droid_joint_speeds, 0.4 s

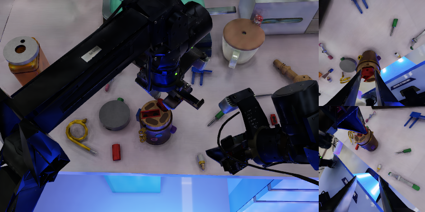R joints 28 64 45 -36 -27 6, 216 -108 125, 24 62 -75, 54 -73 -43, 50. L joints -41 134 135 -89 -2 -3, 324 -1 118, 0 -1 -100, -66 -75 1, 26. Camera 6 3 682, 48 1 -88, 0 -100 -1

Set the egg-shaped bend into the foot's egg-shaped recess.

[0.60, -0.63, -1.20, 1.82, 0.72, -0.30, 0.32, 0.00, 0.01, 0.01, 0.00, 0.00, 0.00, 0.78]
